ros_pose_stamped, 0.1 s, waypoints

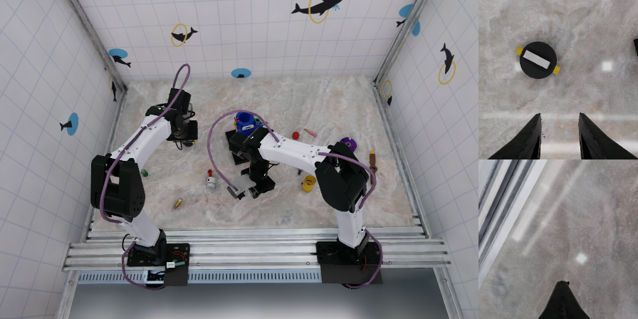R 175 -15 78, -31 8 -95, 81 54 -22, 0. L 387 221 130, 39 -1 -92, 0 -100 1, 28. Camera -174 2 945, 49 4 -87, 0 -100 -4
right_pose: {position: {x: 0.1746, y: -0.0147, z: 0.0783}, orientation: {x: -0.476, y: -0.864, z: 0.040, w: 0.160}}
right_gripper: {position: 0.0000}
left_pose: {position: {x: 0.3867, y: 0.2208, z: 0.1304}, orientation: {x: 0.980, y: 0.000, z: 0.200, w: 0.006}}
left_gripper: {position: 0.0275}

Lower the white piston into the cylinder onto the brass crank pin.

right_pose: {position: {x: 0.1814, y: -0.0110, z: 0.1091}, orientation: {x: -0.376, y: -0.925, z: 0.028, w: 0.051}}
left_pose: {position: {x: 0.4010, y: 0.2203, z: 0.1527}, orientation: {x: 0.966, y: 0.005, z: 0.257, w: -0.002}}
left_gripper: {position: 0.0285}
